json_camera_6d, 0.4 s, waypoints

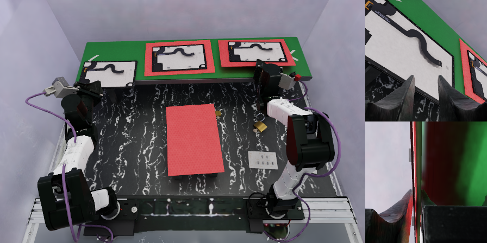R 318 -243 981, 30 -73 62, 4 65 75, 6. L -329 -139 896, -16 -84 53, 71 -47 -53, 22. Camera 952, -3 -51 -86
{"right": {"position": [0.318, -0.243, 0.981], "rotation": [0.954, 0.202, -0.222, 0.037, 0.655, 0.755], "gripper": 0.006}, "left": {"position": [-0.329, -0.139, 0.896], "rotation": [-0.689, -0.287, -0.666, 0.707, -0.468, -0.530], "gripper": 0.022}}

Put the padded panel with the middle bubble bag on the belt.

{"right": {"position": [0.323, -0.241, 0.992], "rotation": [0.946, 0.232, -0.225, 0.027, 0.636, 0.771], "gripper": 0.000}, "left": {"position": [-0.328, -0.139, 0.896], "rotation": [-0.689, -0.288, -0.665, 0.707, -0.468, -0.530], "gripper": 0.022}}
